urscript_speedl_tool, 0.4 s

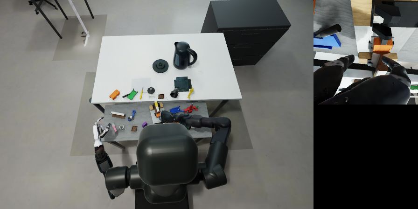R 42 1098 382, -15 78 61, -97 2 -26, 48, tips 0 94 169, -4 161 182, -10 98 117, -31 99 119, -48 100 120. L -359 932 283, 69 -1 73, -66 -42 62, 51, tips -8 103 160, -6 176 167, 8 110 110, 33 113 109, 41 114 111. Camera 1092, -1 92 40, 100 2 0

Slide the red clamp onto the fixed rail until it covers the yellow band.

speedl(in_tool([0.000, -0.030, -0.018, 0.00, 0.00, 0.00]), a=5) # right
rq_move(100) # right
set_thumb([0.000, 0.000, 0.000]) # right
set_index([0.000, 0.000, 0.000]) # right
set_middle([0.000, 0.000, 0.000]) # right
set_ring([0.000, 0.000, 0.000]) # right
set_little([0.000, 0.000, 0.000]) # right
speedl(in_tool([0.000, 0.000, 0.000, 0.00, 0.00, 0.00]), a=5) # left
rq_move(114) # left
set_thumb([0.000, 0.000, 0.000]) # left
set_index([0.000, 0.000, 0.000]) # left
set_middle([0.000, 0.000, 0.000]) # left
set_ring([0.000, 0.000, 0.000]) # left
set_little([0.000, 0.000, 0.000]) # left
